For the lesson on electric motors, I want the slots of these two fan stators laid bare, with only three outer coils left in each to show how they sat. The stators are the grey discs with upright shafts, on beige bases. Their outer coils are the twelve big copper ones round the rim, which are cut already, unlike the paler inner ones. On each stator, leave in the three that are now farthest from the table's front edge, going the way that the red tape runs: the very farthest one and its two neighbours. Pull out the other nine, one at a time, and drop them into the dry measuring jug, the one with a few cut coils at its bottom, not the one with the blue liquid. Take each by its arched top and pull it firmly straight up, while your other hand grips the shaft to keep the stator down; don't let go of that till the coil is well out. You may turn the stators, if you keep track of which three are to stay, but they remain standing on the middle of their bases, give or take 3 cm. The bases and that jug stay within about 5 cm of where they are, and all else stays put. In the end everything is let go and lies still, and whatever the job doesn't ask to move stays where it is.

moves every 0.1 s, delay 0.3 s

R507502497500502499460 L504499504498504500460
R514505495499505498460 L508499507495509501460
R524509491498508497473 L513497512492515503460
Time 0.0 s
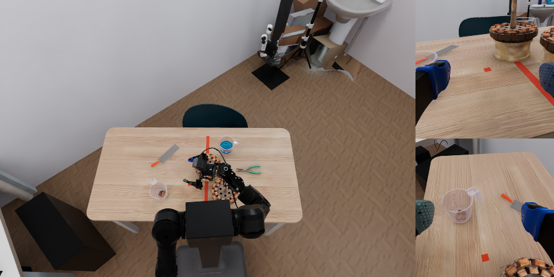C561 R466779365408533520520497598096e549773320 L457815324522493597597509479096e453768259

R531512488498509495492e532492479 L516496514490518504465
R534513486498510494500e535488477 L517494515490519504477
R536512486497510494500 L517495514491519505490
R535509487496509495500 L516495514492520506500
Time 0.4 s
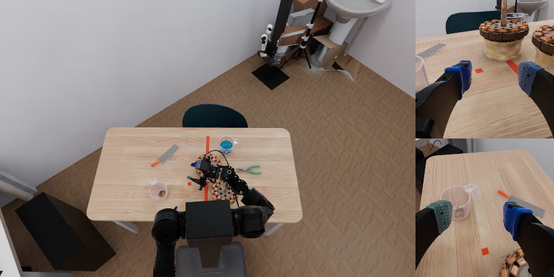C561 R472779363410534526527497596056e553773316 L461814329534500594594508466044e451767259

R536507488496510495500 L516495515492520507500e474500512
R536505490497510495500 L515494518493519508500e471501517
R536504490497510495500 L515494518493519507500
R536503491496510495500 L515494518494519508500
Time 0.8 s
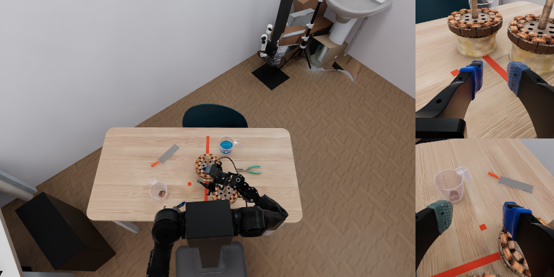C561 R486781359417541539541496591055e566767306 L468813335558517579580505440028e444766260

R536502490495510495500 L515493520495519508500
R536504489495509495500 L515492521495518509500e470501538
R536507488496509494500 L514493521496519510500e463495547
R535514485495509494500 L512493520497520511500
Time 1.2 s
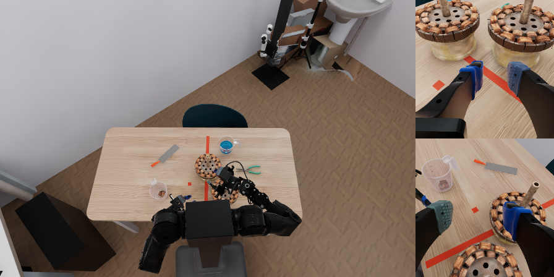C561 R499779357425545549554497584055e576756299 L475811341574531559562502421028e434768269

R532519481494509494500 L510494522497519512500
R526525478492508494500 L511494521498518511500
R518527478492506494500 L508495520500516510500
R513523483494505495500 L504496518501512509500
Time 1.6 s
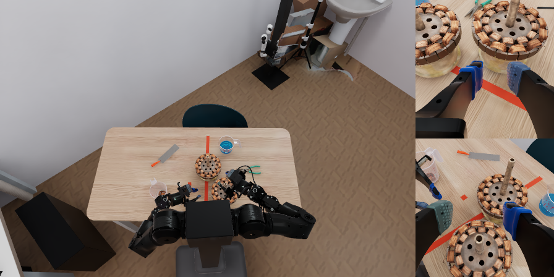C561 R512780354435548559566497575055e583741297 L482809348582544536540500408028e425767286

R508518488496503498500 L504498516501509508500
R505514493497502499500 L505500512501507506500
R504513497498502499500 L506501510501506505500
R503510498499502499500 L506501508500505504500
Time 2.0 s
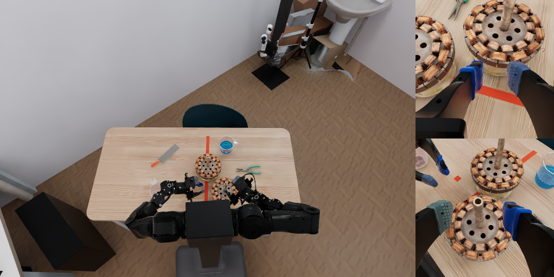C561 R517787348441554560570498571055e585733298 L486808353583553519523501403028e420763302

R502509500 L506502506500503502500
R500508502 L505503505
R499508503 L505505502e500494512
R499506505 L505505501e499492513
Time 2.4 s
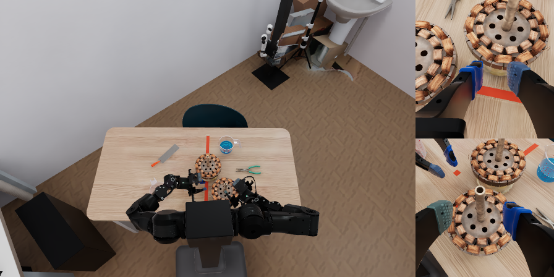C561 R518791347443556560571498570055e584736296 L488808356581556514517501401028e421761310

R500504504 L501503501
R501502503 L498500504
R501502501 L498501502
R501502500 L498501501
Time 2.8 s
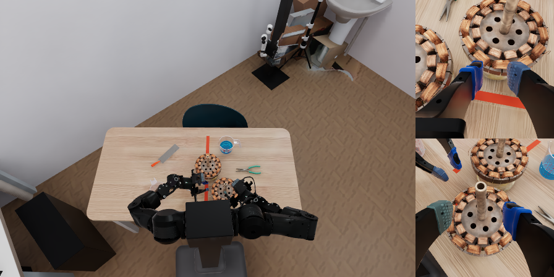C561 R517793348443556560572498570055e584740294 L491810356581557513515501401028e421760313

R501502500 L497501501
L498501500
L498501500
hold
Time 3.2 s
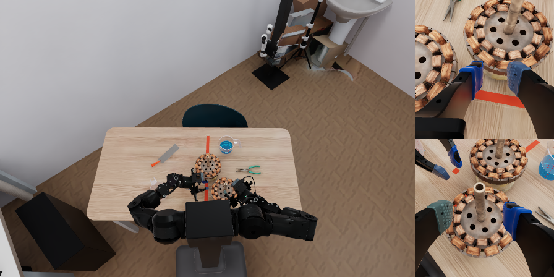C561 R517793348443556560572498570055e583741294 L491809356581557514516501401028e421759314

hold
R498505503500501500489
R495510505500501500489
R492512508500501501493
R490512511
R493507509
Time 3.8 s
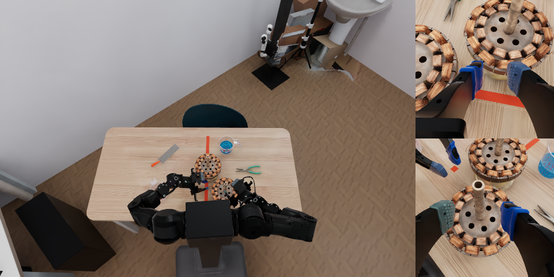C561 R517796349444557560572497569046e582744293 L491809356581557514516501401028e421759314

R493504508
R493504507
R494504506500500501480
R495502505500500501480
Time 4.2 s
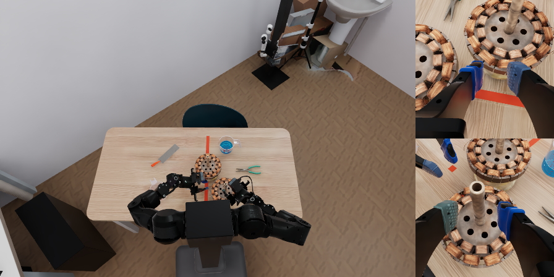C561 R514800352444557560572498569044e579752291 L491809356581557514516501401028e421759314

R498501503500500501464
R499500501500500501474
R500500500500500500487
R500500500500500500487
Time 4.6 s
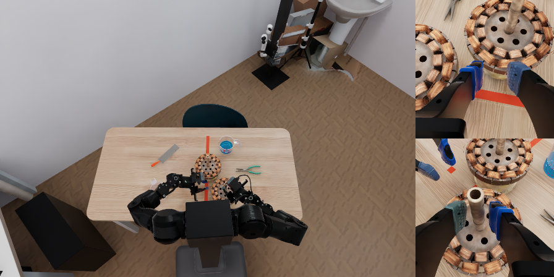C561 R513801353444557560572498569020e577755292 L491809356581557514516501401028e421759314

R498496502502500501487
R497492504503500502490
R495489505505500504490
R495487507506499504490
R495487506506500504490
R496488506505500504490
R495488506505500504490
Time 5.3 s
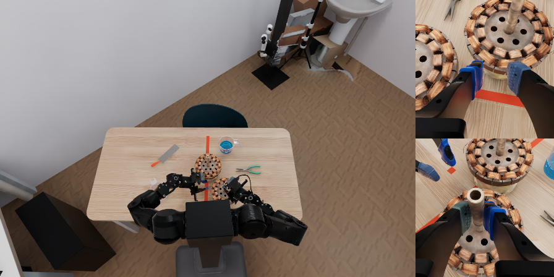C561 R512801353443556560572498569014e577755292 L491809356581557514516501401028e421759314

R495488506505500504490
R495488505505500504490
R496488505504500503490
R496489505504500503490
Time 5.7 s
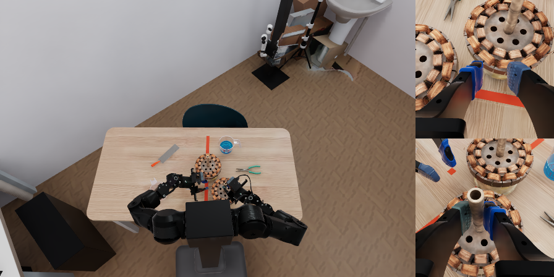C561 R512801353443556561572498569014e577755292 L491809356581557514516501401028e421759314

R496489504504499503490
R497492503503499502490
R498495502
R499497502
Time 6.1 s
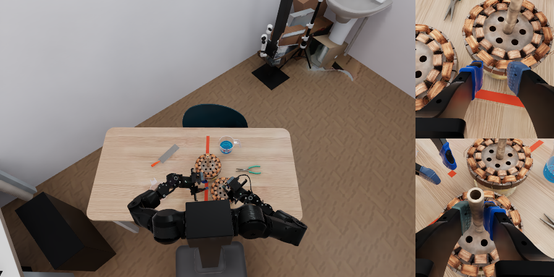C561 R512800354442553562572498569014e577755292 L491809356581557514516501401028e421759314

R500498501
hold
hold
hold
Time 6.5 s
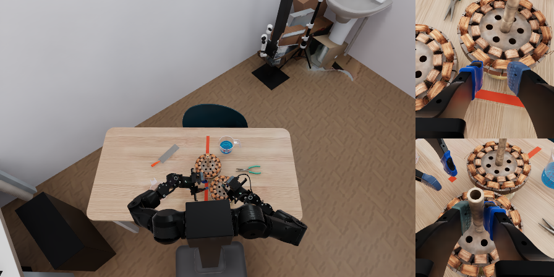C561 R511798355442552562572497570014e577755292 L491809356581557514516501401028e421759313

hold
R502499497498496499490 L503503497
R503497495496491497490 L505505493
R504498497497485497490 L508507490
R505499502499482498490 L509508486
R505500506500482499490 L511507486
R504500505500482500490 L510506488
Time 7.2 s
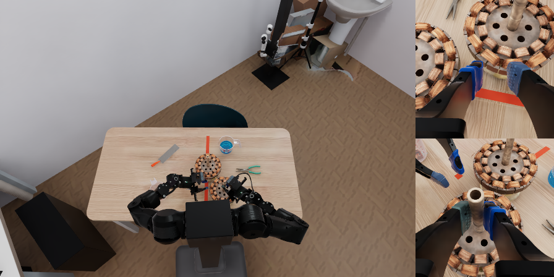C561 R511798352435555552562499579014e578753294 L491811356580558516517502402028e421760313

R502499505501482500490 L509505491
R501499504500482501490 L509505493
R500499505499486502490 L508504495
R499498506499490503490e498500517 L507505496
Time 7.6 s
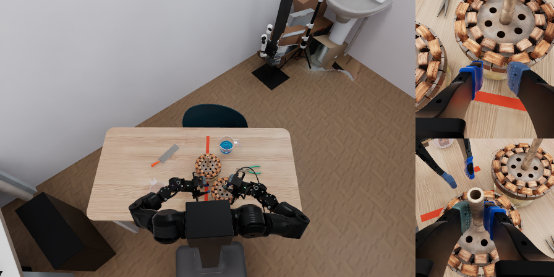C561 R512798352424557531536497593014e579752299 L493814352580558515517502401028e422761312

R499505505499496502490e499498514 L505505498
R501510504 L505505498
R503510503 L504503498
R503509500497502499490 L504502498
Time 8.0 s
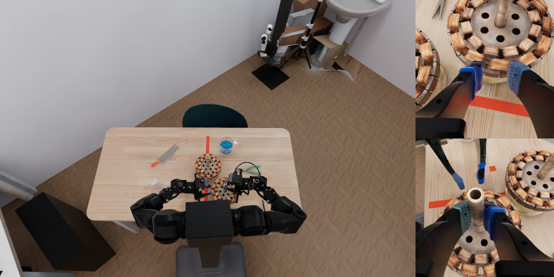C561 R512798352419555517518498598014e578754303 L495815351581557515516502401028e423762312

R503508497497501498490e503493506 L503502498
R504510496497501497490e504490507 L503502499
R507512495497500495490 L503502499
R508514494497500493490 L503502499
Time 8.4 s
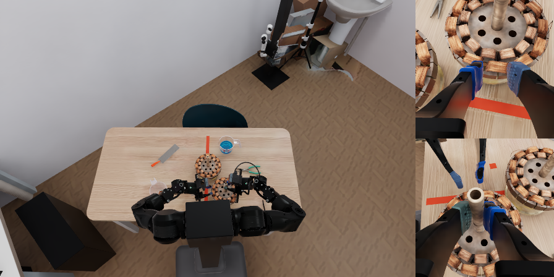C561 R512801353419557517518497598014e577754305 L496816351581557515516502401028e424763312

R509515493496501493490 L503502499
R508515493496501494490 L504503499
R508515494496501494490 L505503499
R508515494496501494490e502494504 L504502498
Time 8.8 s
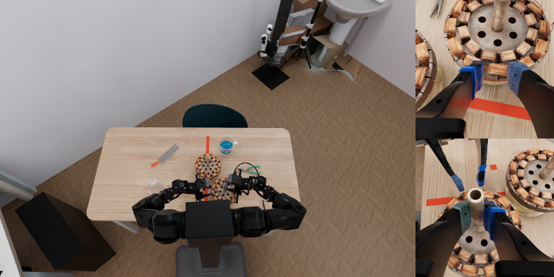C561 R512801352419557517518496598014e578752306 L496817351581557515516502401028e424763312

R508515494496501494490e502494504 L503501498
R509514494496500494490 L502501498
R508513496497500495490 L502501499
R506511496498500496490 L502501499
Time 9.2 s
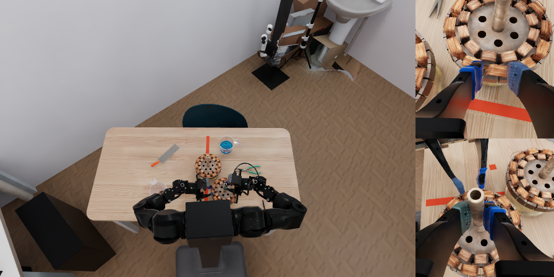C561 R512801352420557518519496598014e579751307 L497818351581557515517502401028e425764312

R505510496498500496490 L502500499
R505509496498500496490
R505509496498500496490
R505509496498500496490
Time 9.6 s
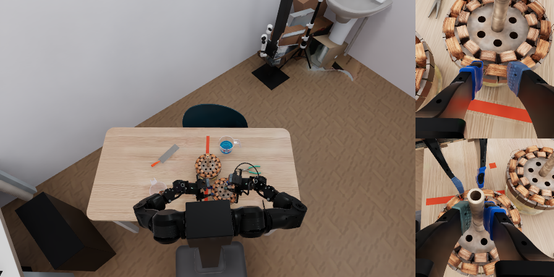C561 R512801352420557517519497598014e579750307 L497818351581557514516502401028e425764313

R504509496498500496490 L502502498
R504508496498500497490 L504504496500501500500
R504508496498499497490 L504504497
R504508496499499497490 L501503499
R504508496499500496490 L500504500
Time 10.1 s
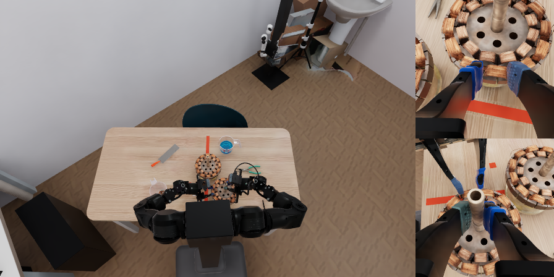C561 R512801353420557517519497598014e579750307 L498818351581557514516502401028e425764312

R504508496499500496490 L499506500
R503508495498499497490 L500506500
R503508495498499497490 L500506500
R504508496499500497490 L500506500
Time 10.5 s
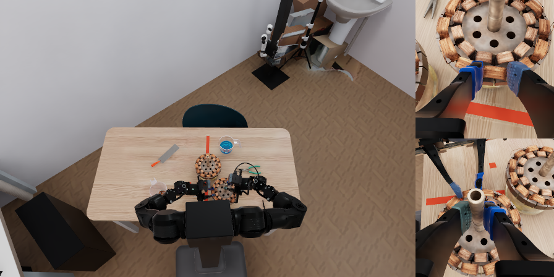C561 R512801353420557517519497598014e579750307 L498820350581557514515502401028e426765313

R504508496499500497490 L499506500
R504508495498499497490 L498505499
R503508495498499497490 L498506499
R504508496499500497490 L498505499
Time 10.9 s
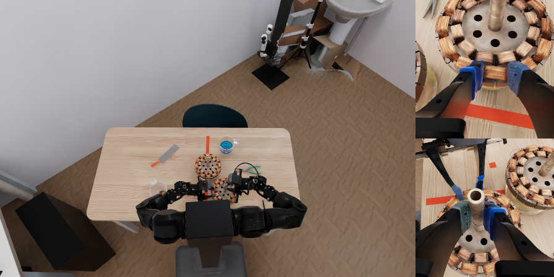C561 R512801353420557517519497598014e579750307 L499821351582555514516502401028e427765313

R504508496499500497490 L497506499
R504508496498499497490 L497505499500500503500
R503508495498499497490 L497505499500500503500
R504508496499500497490 L497506499500500503500
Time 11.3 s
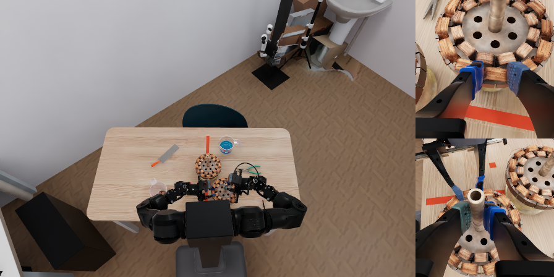C561 R512801353420557517519497598014e579750307 L499821351583555514515502401028e428766313

R504508496499500497490 L497506499500500503500
R504508496498499497490 L497505499
R503508495498499497490 L497505499
R504508496499500497490 L497505499
R504508496499500497490 L496504499500500503473
R504508495499499497490 L496503499500500503473
R504508495498499497490 L496503500500500502483
R503508495498500497490 L497502500500500502483
R504509496499500497490 L499498500500500500483
R504509495498499496490e502494505 L501495501500499499490
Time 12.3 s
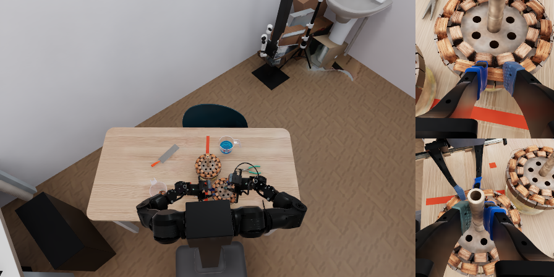C561 R512801353420557517519497598014e579750308 L499821350582555514515502401019e428765313

R504509494498499496490e502493505 L501495502
R505510495498499495490 L502494501500499497490
R506511495498499495490 L503492502499499495490
R506512494498499495490 L504490502499499494490
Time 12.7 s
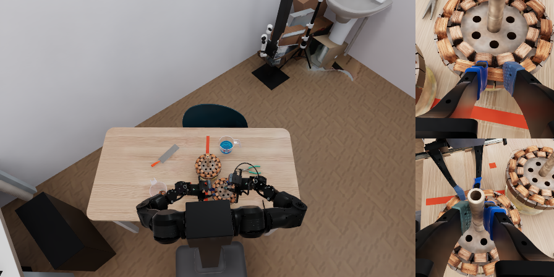C561 R512801353420557517519497598014e579749308 L499821350582556514515502401019e428765313

R508513494498500494490 L506488503500499494490
R508512494498500494490 L506488503500499494490
R507512493498499494490 L505488503500499494490
R506512493498499495490 L505489503500499494490
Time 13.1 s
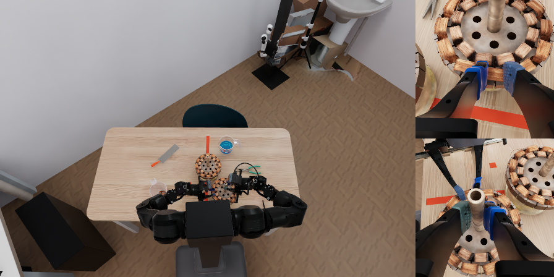C561 R512801353420557517519497598014e579749309 L499821350582556514516502401019e427766313

R506512493498499495490 L505489503500500495490
R506512493498499495490 L505489503500500495490
R506512493498499495490 L505490503500499495490
R506512493498499495490 L504491501499500495490
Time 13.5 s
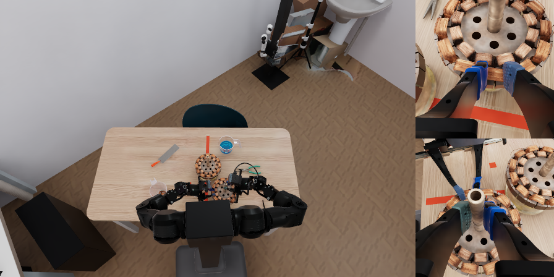C561 R512801353420558517519497598014e579749309 L499820350582555514516502401019e427766313

R506512493498499495490 L504492501500500496490
R506512493498499495490 L504493501
R506512494498499495490 L499505500501501503490
R506512493498499495490 L495508500500500505490
